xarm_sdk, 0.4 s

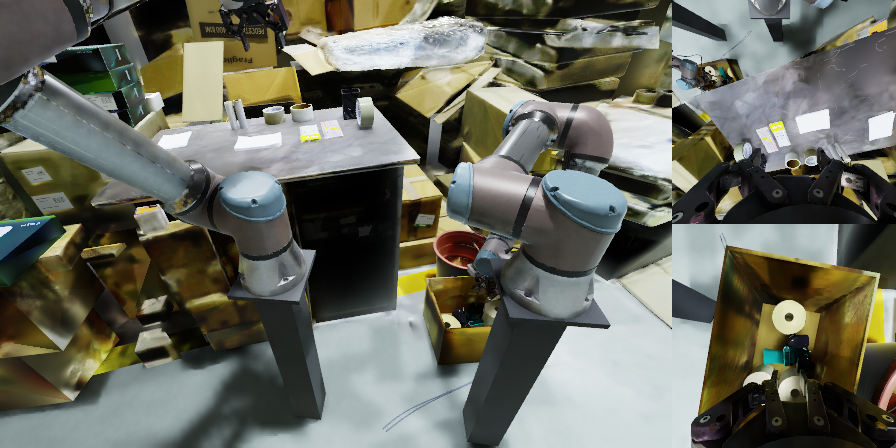R 365 -334 230, -1 0 -100, 94 35 -1, 37. L 370 341 1080, 46 0 -89, 2 100 0, 88. Camera -475 19 1159, 79 17 -58, 16 -98 -8
right.set_servo_cartesian([364.8, -334.3, 230.4, -179.6, 0.1, 110.5])
right.set_gripper_position(357)
left.set_servo_cartesian([370.2, 341.2, 1080.3, 179.8, 27.5, 179.1])
left.set_gripper_position(850)

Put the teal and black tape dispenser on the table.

right.set_servo_cartesian([363.7, -336.3, 158.7, -179.6, 0.1, 110.4])
right.set_gripper_position(360)
